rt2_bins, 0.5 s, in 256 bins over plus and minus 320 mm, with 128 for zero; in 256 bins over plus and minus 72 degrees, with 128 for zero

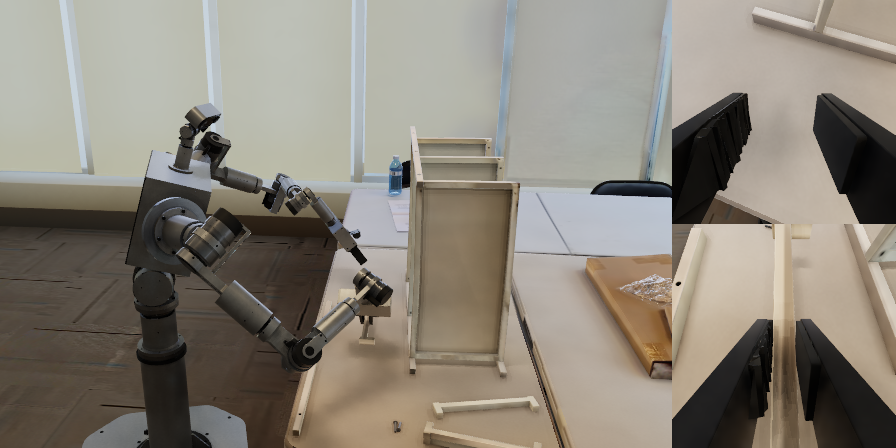R 619 -136 65, 21 64 -74, 95 -31 0, 16. L 684 247 94, 58 4 -81, 6 -100 0, 45. Base. Head -20 45. Camera 201 -1843 996, 18 92 -34, 98 -19 0

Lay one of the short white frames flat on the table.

0 137 145 113 127 128 132 255 128 128 128 128 128 128 96 128 128 128 128 128
